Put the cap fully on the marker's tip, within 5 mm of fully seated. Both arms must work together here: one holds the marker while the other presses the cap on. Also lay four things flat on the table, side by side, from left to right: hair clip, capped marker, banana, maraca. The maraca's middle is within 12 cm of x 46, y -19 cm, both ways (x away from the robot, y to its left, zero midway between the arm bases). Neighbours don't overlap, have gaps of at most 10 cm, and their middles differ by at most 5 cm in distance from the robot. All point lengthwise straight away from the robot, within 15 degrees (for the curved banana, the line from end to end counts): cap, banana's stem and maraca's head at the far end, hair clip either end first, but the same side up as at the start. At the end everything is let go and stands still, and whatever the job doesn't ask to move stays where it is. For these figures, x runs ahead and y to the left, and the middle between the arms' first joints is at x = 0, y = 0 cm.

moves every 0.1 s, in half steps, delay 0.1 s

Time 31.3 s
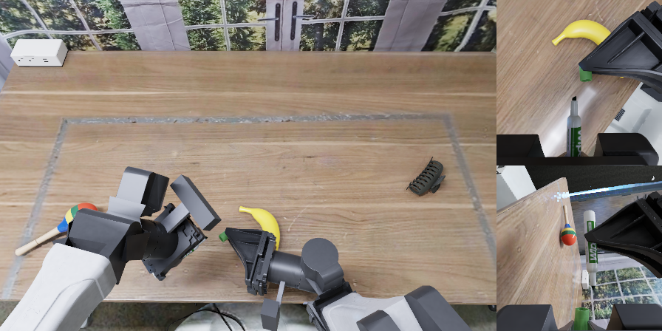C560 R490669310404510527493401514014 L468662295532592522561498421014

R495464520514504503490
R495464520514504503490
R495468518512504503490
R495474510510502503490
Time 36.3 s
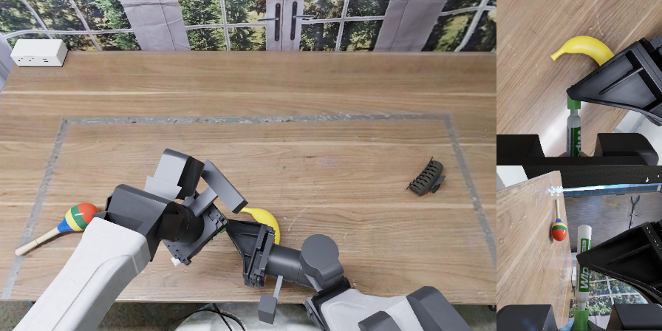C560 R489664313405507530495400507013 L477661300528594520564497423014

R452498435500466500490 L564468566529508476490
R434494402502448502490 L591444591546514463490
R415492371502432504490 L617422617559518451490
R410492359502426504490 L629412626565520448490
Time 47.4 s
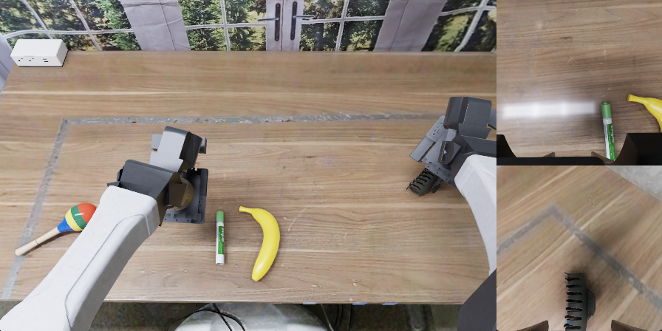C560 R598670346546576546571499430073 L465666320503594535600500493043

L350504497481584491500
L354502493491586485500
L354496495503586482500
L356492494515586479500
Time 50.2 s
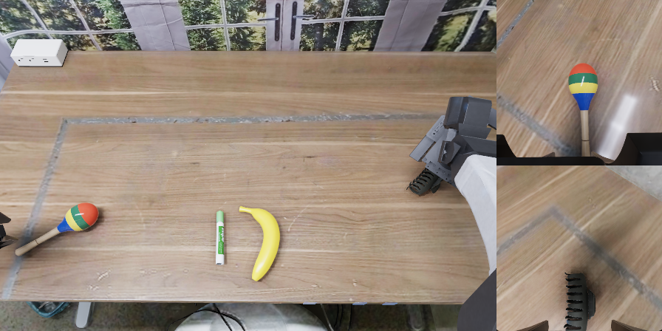C560 R598670347546576546571500430073 L383668309546578543549518415043

hold
R508510508 L506514502496500498500
R515520517 L516524507492500496500
R530544530 L531548518484498491500
R540566534500498500500 L543566525477498487500
R532580528 L537574522477496487500
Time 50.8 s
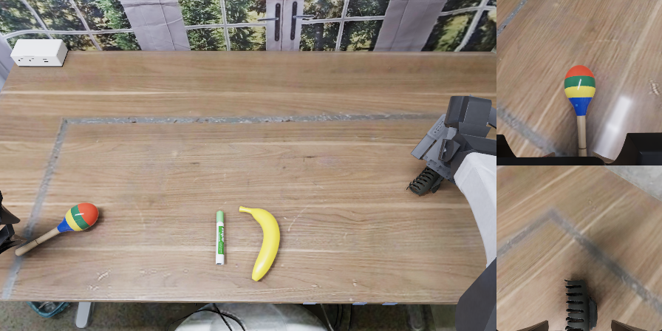C560 R601673350547576546570500429073 L387673311549578539548513413043

R521584521 L527576514477494489500
R505566516502494502500 L510562501480492493500
R495554514502492502500 L496546500486492497500
R492542506500494502500 L490528499492494502500
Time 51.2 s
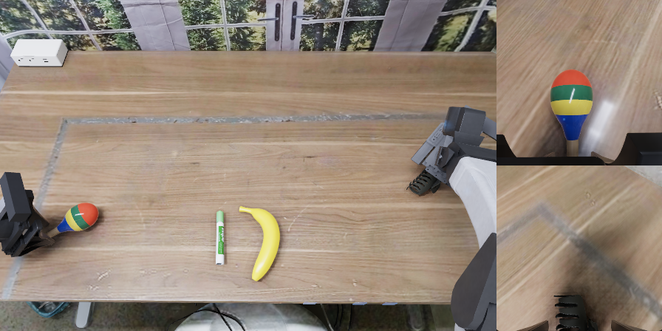C560 R606684353547575546570500428073 L393684314556577530548499412043

R492540498498494502500 L488516501496496504500
R490538491496496504500 L488508503498496506500
R491534487494496504500 L488506503500496506500
R491532487494496504500 L488504503500498506500
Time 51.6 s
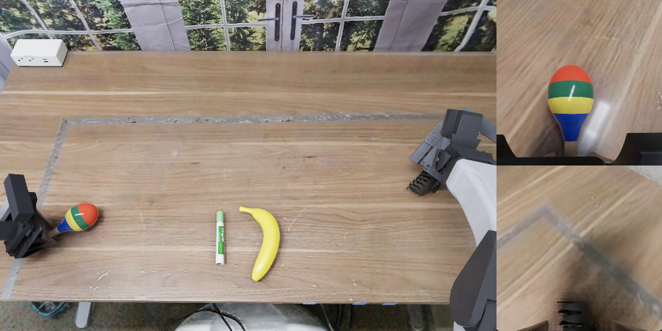C560 R606686355548574548570501429073 L393687313557577528549496413043

R489530485492496504500 L488504503500498506500
R489532485492496504500 L488504503500498506500
R489532483492496504500 L488504503500498506500
R489528485492496504500 L488504503500498506500
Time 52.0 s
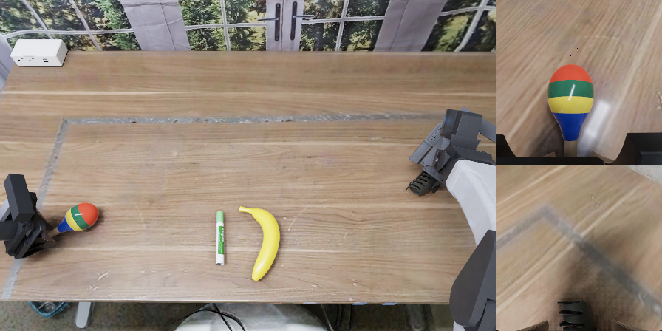C560 R606687355547574548570501429073 L393687313556578528549496413043

R493520490494496504500 L490504505
R496506498 L492502506
L496500504
hold
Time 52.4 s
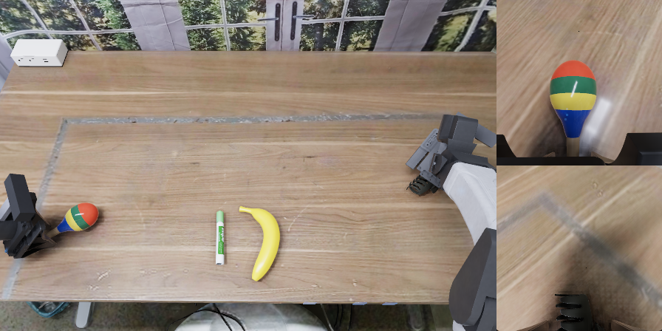C560 R605690353545576547572500430073 L392687314554579528550496413043

hold
hold
hold
hold
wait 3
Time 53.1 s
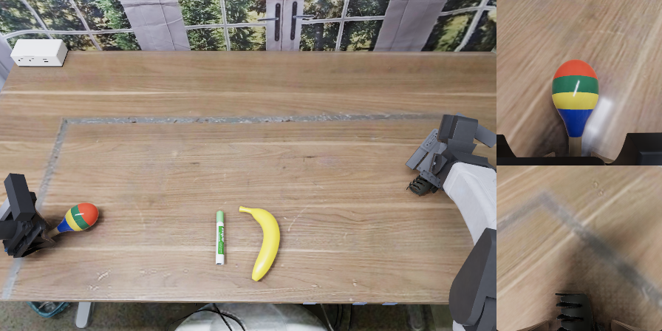C560 R605690353545576547572500430073 L391687314554579529550497414043

hold
R502496502
R502496502
R502496502
R502496502502500498460 L502500500500500500460
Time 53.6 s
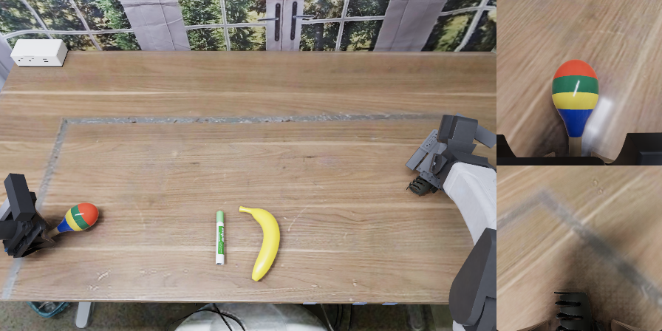C560 R605690353545577546572500430073 L391687314554579529550497414043

R502496502502500498460 L502500498500500500460
R502496502502500498460 L502500500500500500472
R502496502502502498460 L502500498500500500487
R502496502502502498460 L502500498500500500488
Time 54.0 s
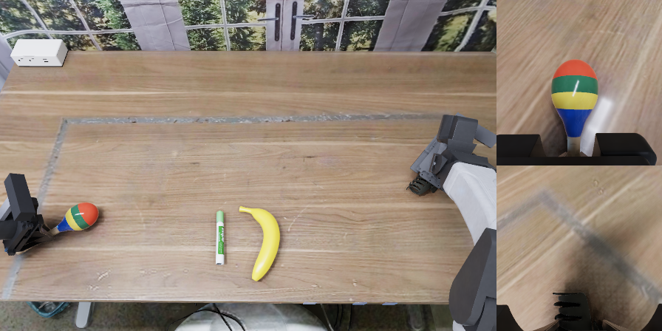C560 R605690353545577546572500431048 L391687314554579529550497414013

R502496500502502498460 L502500498500500500488
R502466504506502498490 L500482500
R504436508510502497490 L500462500504500502490
R502410506512502493490 L502432494
R502384504517502489490 L507400488
R502382502515502487490 L507392484502500500490
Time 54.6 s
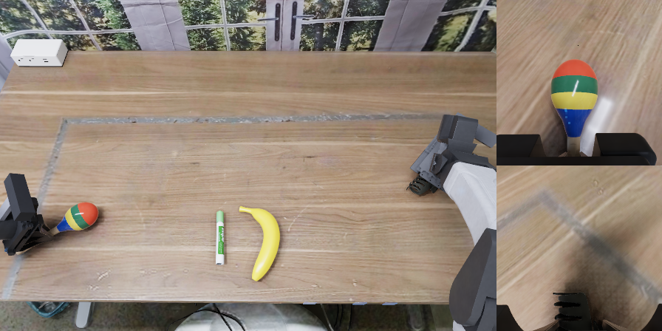C560 R605689353545576546572500430048 L392687314554579528550497414013

R504392500513502487490 L509392482500500500490
R502426496509502490490 L507416484
R498456494502500492490 L509442482
R496468494 L507458486
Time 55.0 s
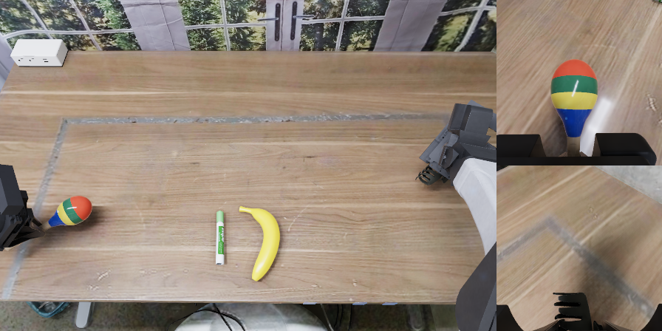C560 R606678354548572550571501430048 L392677313554579529550497413013

R494468494 L503462490
R494468494 L500462494
R494468496 L500462496
R494470496 L498464498
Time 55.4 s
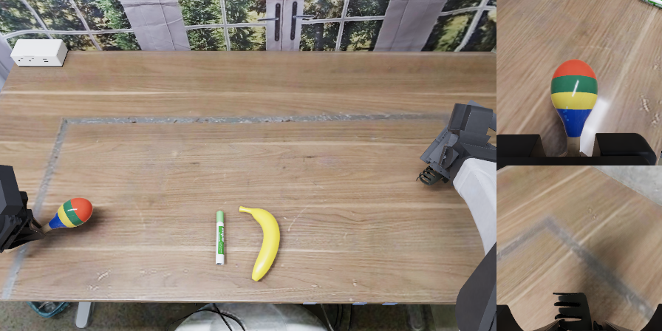C560 R607678353549571550571500430048 L393676312555579527550495414013

R494472498 L498470498
R494482500 L498482498
R496496498 L498494498
R498510498 L498504500
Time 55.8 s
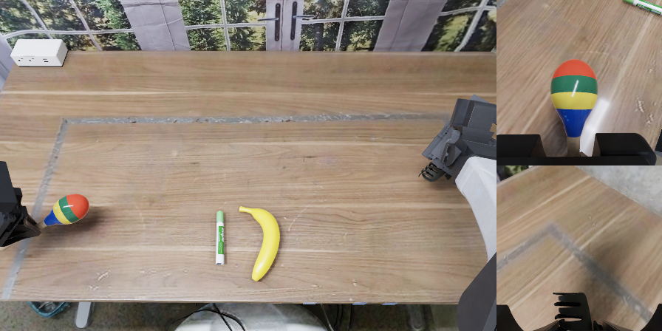C560 R606673353550569551571500430048 L393671311554579528550497413013

R500514496 L498506500
R500510498 L496508502
R502508500 L496508502
R502506500 L498506502
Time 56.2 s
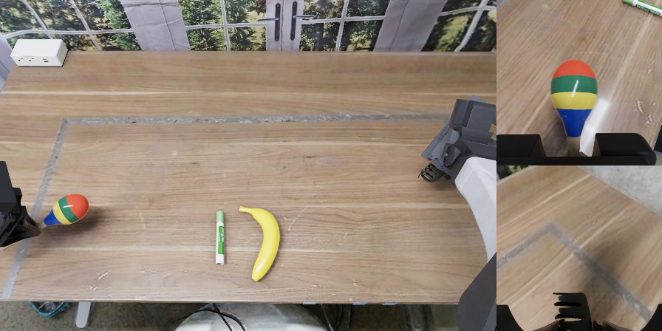C560 R606674353550570551571500430048 L393671311554579528550497414013

R502506500 L498506502
R500506502 L498506502
R500506502 L498506502
R502506500 L498506502
R502506500 L516484509502498508490
R500506502 L531464518501496518490
R500506502 L574456534496488532490
R500506500 L613448553495480544490
R500504502 L643452562496468542490
R500506500 L646462569498456538490
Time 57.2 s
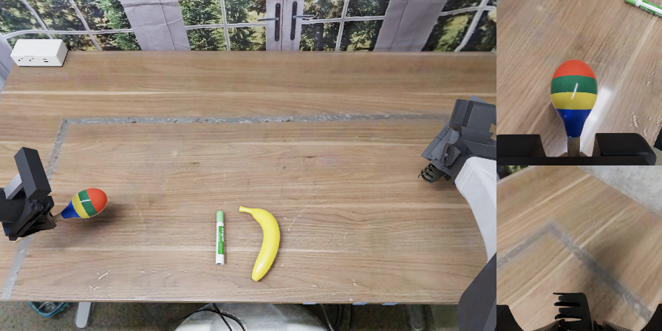C560 R606674353550570551571500430048 L407666315542587525551500414013

R500504500 L637502560490444525490
R500504500 L629538550481436517490
R500504502 L632542538481434511490
R500504500 L640538536485434509490
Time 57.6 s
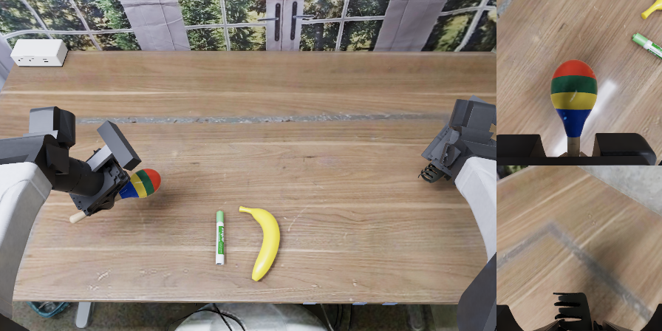C560 R606674353550570551571500430048 L434664324525594525563503423013

R502504500 L651528529495436510490
R500504502 L657518525505438510490
R500504502 L659516519518440509490
R500504502 L659518519526440508490
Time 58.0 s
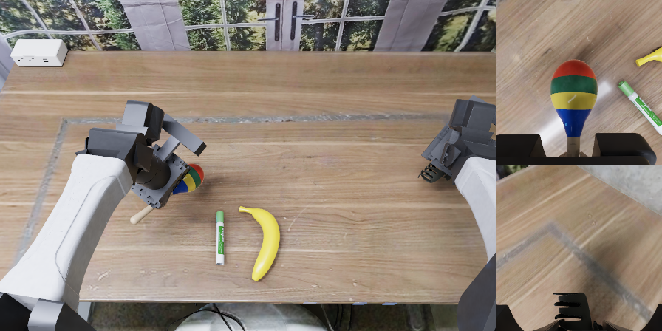C560 R606674353550570551571500430048 L456667327515596524577503437013

R500504500 L657520513532440504490
R500504500 L658522507536440500490
R500504502 L658528497538440494490
R500504500 L657534487539442488490
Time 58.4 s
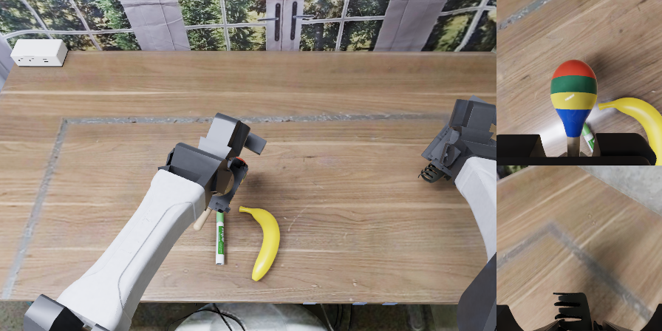C560 R606674353550570551571500430048 L487665326505591541590514458013

L656546477535444482490
L654552473531446478490
L650558467530448472490
L649558461528450468490
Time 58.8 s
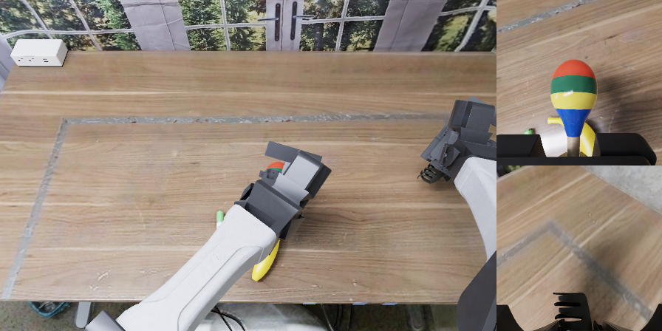C560 R606674353550570551571499430048 L513667320501583555597513478013

L626560467524456469490
L606566474518462471490
L564576494509470479490
L534578508501476484490
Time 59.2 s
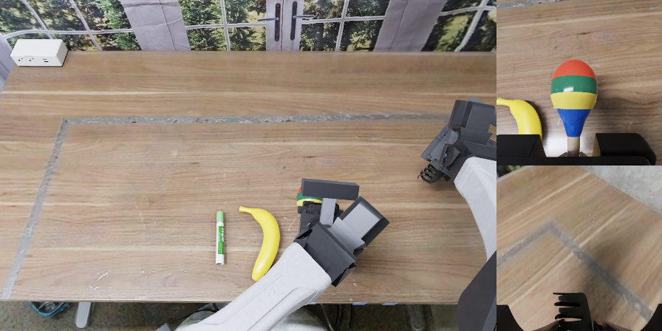C560 R606674353550570551571499430048 L532675311501579562600503494013

L517566515501484488490
L511558515500488492490
L509544515502492492490
L507542512500494494490
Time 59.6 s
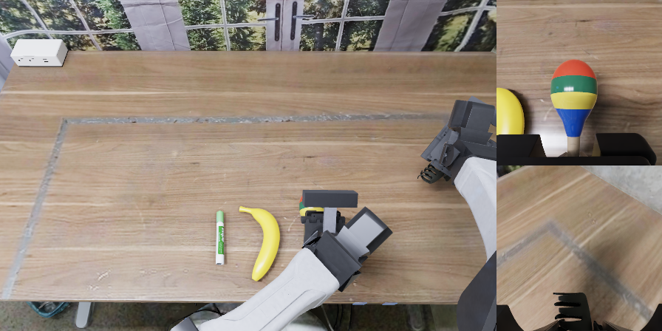C560 R606674353550570551571499430048 L534682311501579561600499500013

L503538510500494496490
L502538508498494498490
L500538506
L500534508
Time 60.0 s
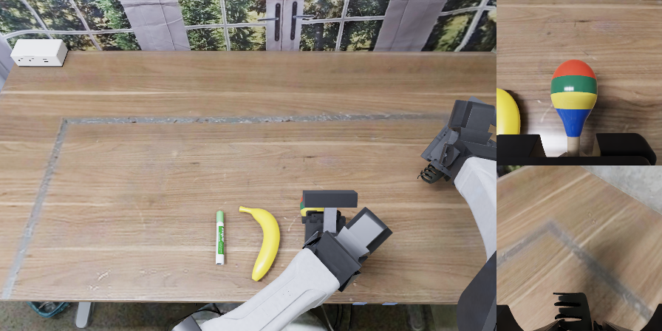C560 R606674353550570551571499430048 L535683312501579561600499500013

L500530508
L500524506
L502516504
L502510500
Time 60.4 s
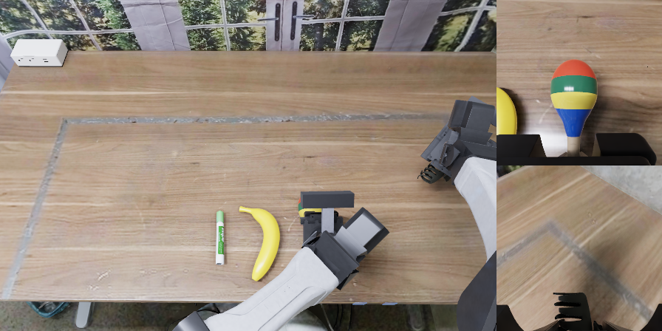C560 R606674353550570551571499430048 L535686313500579561600498502013

L502506498
L500506498
L498506496
L496506496
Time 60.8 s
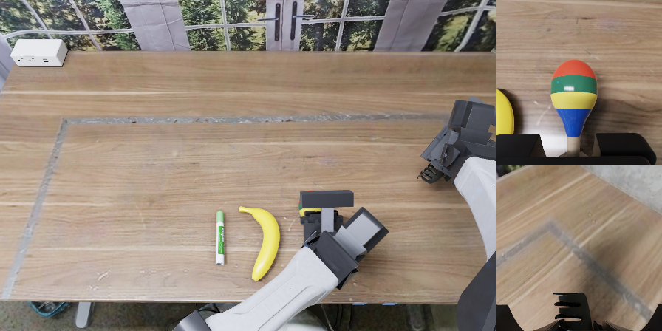C560 R606674353550570551571499430048 L535686313501579562600497503013

L496506496
L498504496
hold
hold
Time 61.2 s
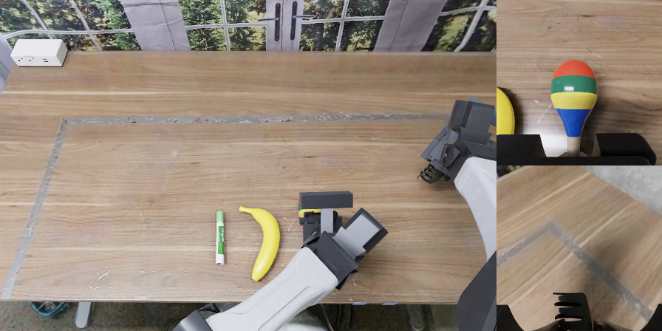C560 R606674353550570551571499430048 L535687313500579561600497503013

hold
L500500498500502500538
L500500498500502500538
L500500498500502500533
L500496498500502500512
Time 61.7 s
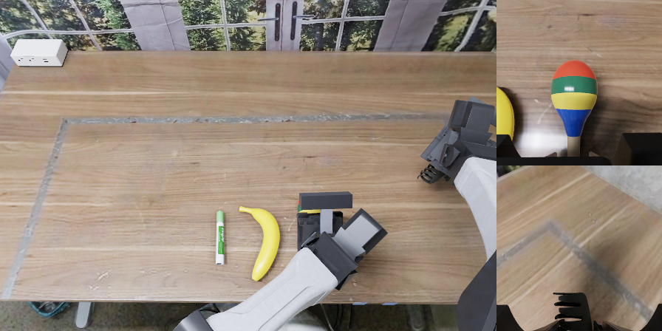C560 R606675353550570550571499430048 L535687313500579561600497503046

L502494500
L500496500
L500496500
L500496500
L502470500504500498500
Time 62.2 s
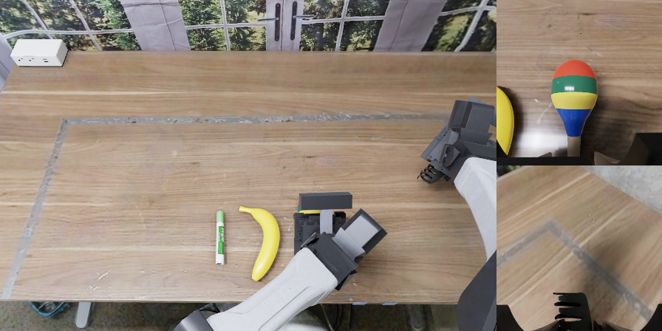C560 R606675353550570550571499430048 L535688313500579561600497503050

L504446502506500494500
R482496507502498500490 L500402506512500493500
R461494514500494502490 L495360510519500491500
R412488525500488502490 L465346524520498493500
R368482534500480502490 L430352536518496499500
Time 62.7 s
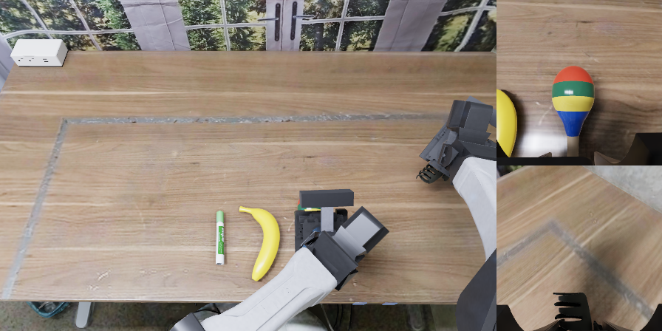C560 R604675353549570551572500431048 L535681313503578563600495502050

R332476536500476502490 L379390551508496504500
R320470532500476500490 L334436562497494512500
R325470520500480500490 L312468559489496513500
R337472511500482498490 L319474550487500511500
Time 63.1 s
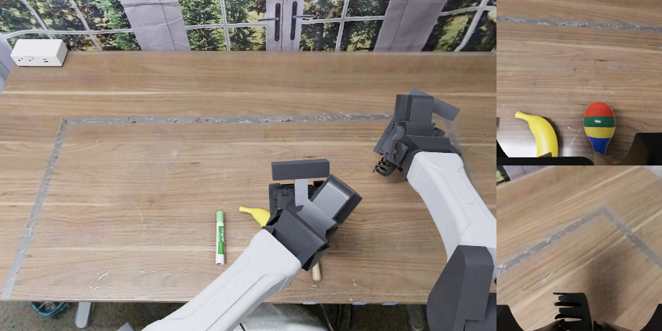C560 R576674359539571559583501444048 L518667322501575566600494505050

R342480497498484498490 L334466532490506505500
R342486489496484498490 L346452523494510502500
R341488481496484498490 L347446513498510498500
R339492475498484496490 L347448507500512498500
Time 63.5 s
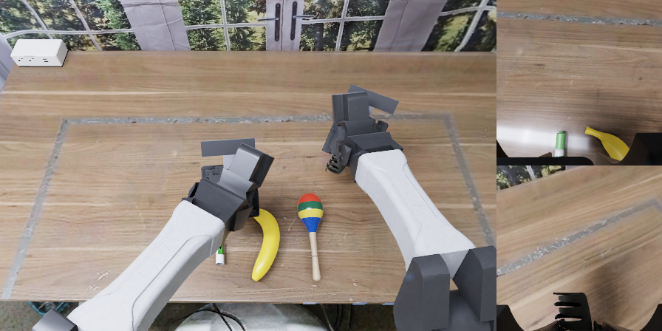C560 R547671359529571565590502457048 L487668328494581558600501509050

R342502465496484496490 L342454497500510498500
R344508455494482496490 L342460491500512498500
R347510447494482496490 L347462477502512498500
R351514443496484494490 L350462467504514498500
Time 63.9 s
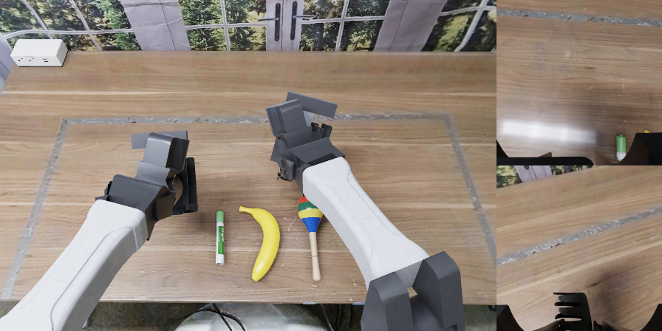C560 R518669353519570569595503470048 L459665327494584554599500510050

R354516433496484494490 L352464453506514498500
R356518427496482494490 L355464447510514499500
R361518418496482494490 L365476438510514499500
R365520414498482494490 L376486435510516499500
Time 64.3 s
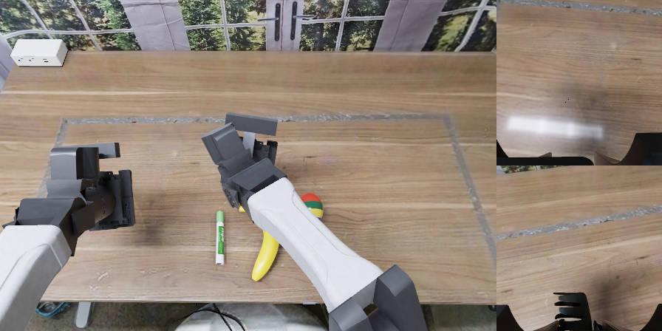C560 R492670341509570571599503485048 L432664318496585553599499510050

R369524408498484494490 L413494449508516500500
R373528402500484494490 L444496463506516500500
R393542410496486494490 L477488487508514500500
R413552419494488494490 L498480500508512500500
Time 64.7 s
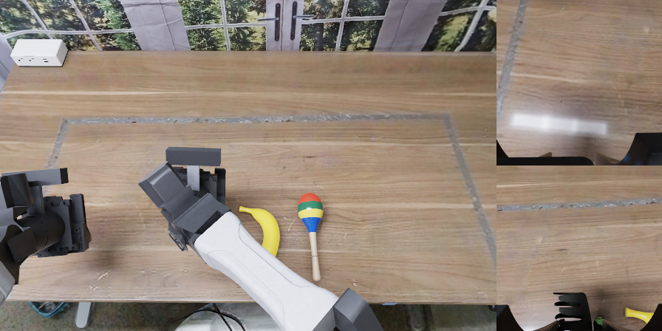C560 R468673324498570571600503499048 L416667308498585552600497508050

R453566449490496491490 L502476506510508503500
R481576475486500491490 L502474506510506503500
R502568496488506493490 L500474504508504502500
R508554502490506495490 L500476502508502502500
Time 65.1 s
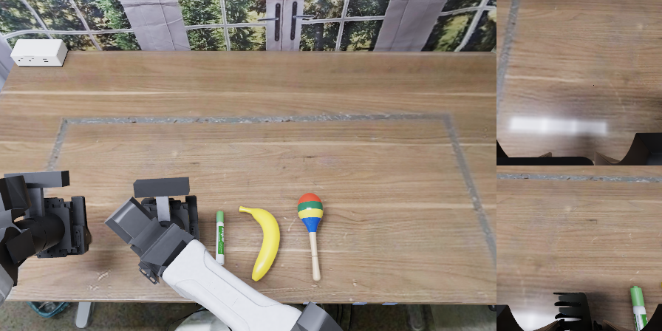C560 R458682314495573568600501506048 L416667308501585553600496504050

R506534504492504498490 L500478502506500502500
R504522506494504500490 L500486500
R504518504
R502516504
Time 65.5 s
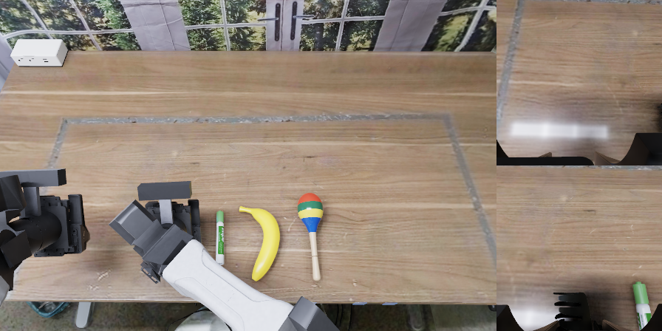C560 R459686314497575566600500505048 L416664309501583556600497503050

R502516504
R502514504
R502514504
R502512502
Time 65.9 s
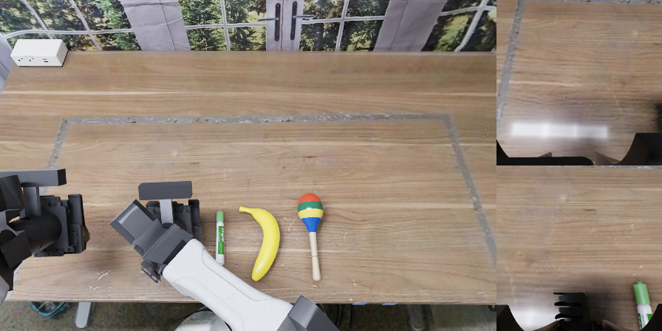C560 R459686314497575566600501504048 L416663309501583556600497503050

R504508500
hold
hold
hold
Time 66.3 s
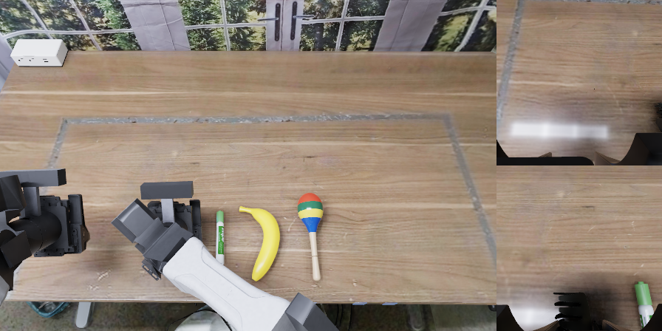C560 R459688315498576565600500503048 L416663309501583556600497503050

hold
hold
R500500500500500500524
R500498500500498500524
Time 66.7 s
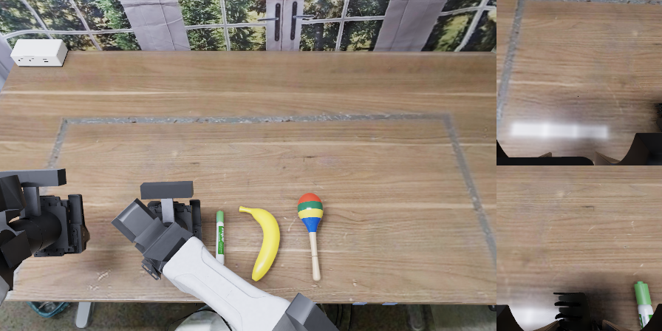C560 R459688315498576565600500503048 L416663309501583556600497503050

R500498500500498500524
R500498500500500500505
hold
hold
